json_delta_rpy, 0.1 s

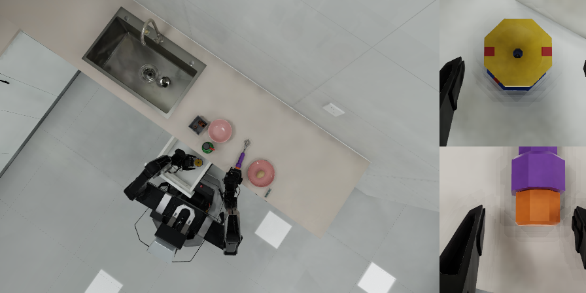R 420 -146 34, 71 10 -70, 14 -99 0, 51. L 326 117 -94, 29 -65 -70, -92 -40 0, 72. Camera 422 -28 1478, 5 3 -100, 49 -87 0

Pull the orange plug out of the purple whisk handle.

{"right": {"position": {"x": 0.4, "y": -0.4, "z": -2.7}, "rotation": {"roll": -0.1, "pitch": 0.2, "yaw": 0.0}, "grip": 0.54}, "left": {"position": {"x": -1.3, "y": 0.8, "z": 9.0}, "rotation": {"roll": 0.2, "pitch": 0.3, "yaw": 0.0}, "grip": 0.51}}
